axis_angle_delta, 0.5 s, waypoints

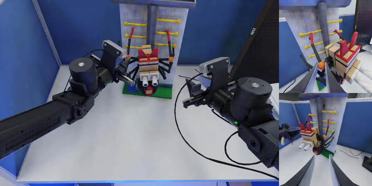R 387 -175 302, 90 39 -22, 39 -92 0, 35. L 503 26 292, 80 -60 -3, -60 -79 -16, 17. Camera -2 2 703, 65 -3 -76, -3 -100 1

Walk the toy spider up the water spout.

right position: 0.0 0.0 0.0; rotation: -0.05 -0.87 0.49 0.1; gripper: 3.6
left position: -1.4 -0.1 2.9; rotation: 0.84 -0.12 0.52 12.2; gripper: 1.1
